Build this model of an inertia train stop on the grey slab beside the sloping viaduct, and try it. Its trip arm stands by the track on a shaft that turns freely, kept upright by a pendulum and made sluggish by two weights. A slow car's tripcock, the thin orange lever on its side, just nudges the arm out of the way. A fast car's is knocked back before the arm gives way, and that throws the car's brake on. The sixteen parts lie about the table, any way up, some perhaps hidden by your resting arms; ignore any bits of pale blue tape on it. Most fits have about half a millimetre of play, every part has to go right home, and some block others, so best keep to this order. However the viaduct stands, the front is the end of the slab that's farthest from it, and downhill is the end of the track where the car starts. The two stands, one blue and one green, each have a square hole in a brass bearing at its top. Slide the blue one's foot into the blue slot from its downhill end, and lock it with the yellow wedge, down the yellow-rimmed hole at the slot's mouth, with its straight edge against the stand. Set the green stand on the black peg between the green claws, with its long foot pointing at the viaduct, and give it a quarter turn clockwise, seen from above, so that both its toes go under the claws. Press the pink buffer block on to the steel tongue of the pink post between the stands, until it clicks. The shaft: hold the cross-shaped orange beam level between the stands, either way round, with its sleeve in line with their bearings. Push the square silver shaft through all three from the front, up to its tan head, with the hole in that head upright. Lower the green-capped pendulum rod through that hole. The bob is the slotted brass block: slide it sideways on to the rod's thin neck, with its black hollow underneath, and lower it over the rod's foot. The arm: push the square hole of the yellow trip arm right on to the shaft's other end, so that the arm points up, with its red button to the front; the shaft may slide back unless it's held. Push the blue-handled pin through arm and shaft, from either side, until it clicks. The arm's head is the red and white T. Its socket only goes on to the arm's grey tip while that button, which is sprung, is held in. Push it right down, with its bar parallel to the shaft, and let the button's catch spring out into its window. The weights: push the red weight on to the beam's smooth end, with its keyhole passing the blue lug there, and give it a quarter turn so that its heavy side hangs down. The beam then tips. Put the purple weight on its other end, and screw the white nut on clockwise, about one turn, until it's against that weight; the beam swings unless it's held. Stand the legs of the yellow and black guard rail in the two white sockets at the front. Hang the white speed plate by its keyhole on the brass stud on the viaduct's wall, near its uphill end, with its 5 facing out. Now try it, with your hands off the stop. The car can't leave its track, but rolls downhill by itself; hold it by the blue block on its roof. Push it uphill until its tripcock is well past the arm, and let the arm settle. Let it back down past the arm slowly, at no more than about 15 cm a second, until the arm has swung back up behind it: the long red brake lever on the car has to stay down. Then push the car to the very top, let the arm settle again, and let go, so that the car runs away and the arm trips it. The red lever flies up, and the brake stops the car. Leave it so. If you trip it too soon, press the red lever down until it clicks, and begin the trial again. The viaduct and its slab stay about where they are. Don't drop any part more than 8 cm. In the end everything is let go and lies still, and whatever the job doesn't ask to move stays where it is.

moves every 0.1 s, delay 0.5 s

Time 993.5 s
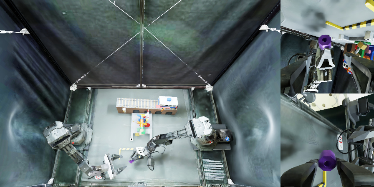C564 R486791263427547450554584500030 L477785261583551524457529586059

R499495500
R499495499
R499495500
R499496500
R499497499
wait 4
L508503500
L514506499
L515506500
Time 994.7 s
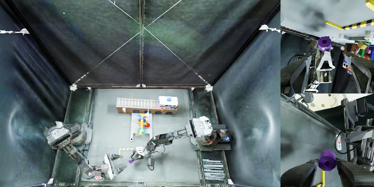C564 R486790263427546449554584499030 L477785261583551524457529586059

L513507500
L511506500
L509506501
L508505501
L506504501
L506503501
L506504501
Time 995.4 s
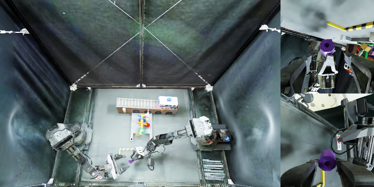C564 R486790263427546449554584499030 L482787261583551524457528586059

L507504502
L505503501
L502501500
hold
hold
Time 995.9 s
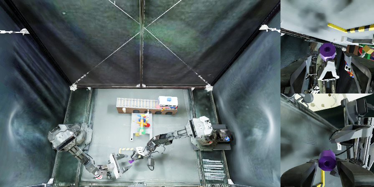C564 R486790263427546449554584499030 L485789262583551524458528586059

hold
L500500499499500499460
L500500499499500499460
L500500499500500500472
L499501499500500500488
L499501499500500500488
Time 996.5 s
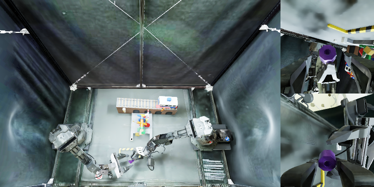C564 R486789263427546449554584499030 L487790262583551524457528586059

L500501500500500500488
hold
hold
hold
hold
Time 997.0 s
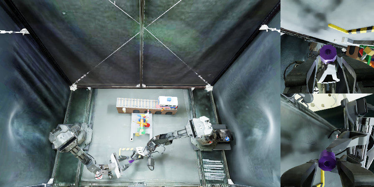C564 R486789263427546449554584499030 L487790262583550524457529586030

R500500500500500500515
R500500500500500500515
R500501500500500500511
hold
R501502500
R501502500
hold
R506498504
R511495507
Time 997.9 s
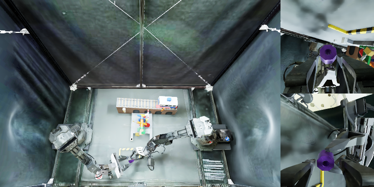C564 R486789263427546449553585500043 L487790262583550524457530585030

R514495509
R513497509
R512498508
R511501506
R511503505
R511503505
